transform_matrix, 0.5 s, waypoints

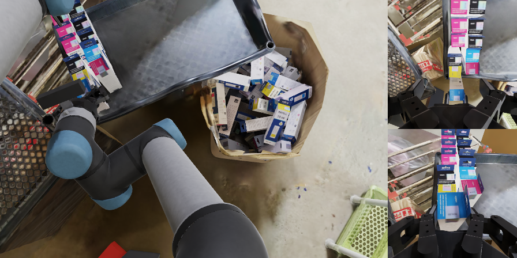R 575 363 207, 61 27 -74, 47 -88 7, 40. L 675 440 330, -10 -6 -99, 53 -85 0, 85. Camera 372 62 964, 19 2 -98, 12 -99 0
right matrix: 0.634 0.473 0.612 0.575 0.396 -0.878 0.269 0.363 0.665 0.072 -0.744 0.207; gripper: 0.040
left matrix: 0.841 0.531 -0.103 0.675 0.527 -0.847 -0.061 0.440 -0.120 -0.003 -0.993 0.330; gripper: 0.085

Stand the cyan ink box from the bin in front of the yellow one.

right matrix: 0.635 0.472 0.612 0.577 0.396 -0.878 0.268 0.365 0.664 0.072 -0.744 0.193; gripper: 0.020
left matrix: 0.841 0.531 -0.103 0.675 0.527 -0.847 -0.061 0.440 -0.119 -0.003 -0.993 0.330
